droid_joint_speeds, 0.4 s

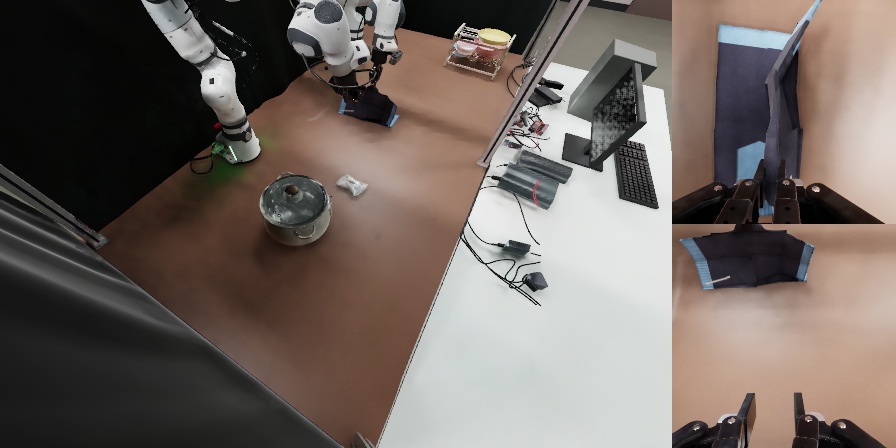R joints 40 -18 -24 -137 21 127 -88, 440 -315 305, 0 42 -91, 100 2 1, 35. L joints -45 11 -6 -128 -14 148 -45, 362 62 149, -1 -22 -98, 9 -97 22, 11. Camera 872 -1143 881, -28 47 -83, 86 52 0

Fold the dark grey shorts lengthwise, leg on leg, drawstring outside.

[0.00, 0.00, 0.00, 0.00, 0.00, 0.00, 0.00, 0.61, 0.22, 0.03, -0.22, -0.24, -1.57, 0.35, 1.56, 1.00]
